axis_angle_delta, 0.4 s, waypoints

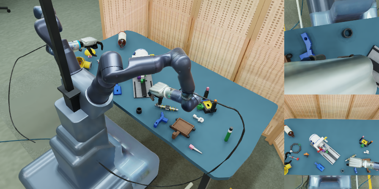R 287 -196 99, -20 13 -97, 14 98 10, 25, tips -10 92 118, -27 114 147, -30 77 98, -43 78 81, -58 81 72. L 339 373 128, 37 -45 -82, 93 13 35, 56, tips -2 84 128, 14 127 150, 17 78 90, 32 83 76, 51 85 69. Camera -399 -758 994, 52 50 -69, 70 -71 1

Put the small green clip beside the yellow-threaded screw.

right position: 5.8 6.0 4.5; rotation: 0.19 0.42 -0.88 26.0; gripper: 2.4; thumb: 0.0 0.0 -0.1; index: 0.0 -0.1 0.0; ring: 0.0 0.0 0.0
left position: 0.0 0.0 0.0; rotation: 0.82 -0.53 0.23 0.1; gripper: 6.0; thumb: 0.0 0.0 0.0; index: 0.0 -0.1 0.0
